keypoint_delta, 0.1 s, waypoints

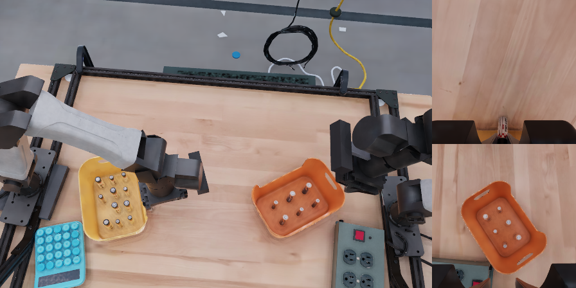R 295 773 293, -45 89 5, 11 0 99, 32. L -140 921 295, 6 100 2, 25 0 -97, 11. Camera 967, 2 90 44, 100 -2 0

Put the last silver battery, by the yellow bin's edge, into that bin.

R500500499499501507499500498 L502438494499499511504499490
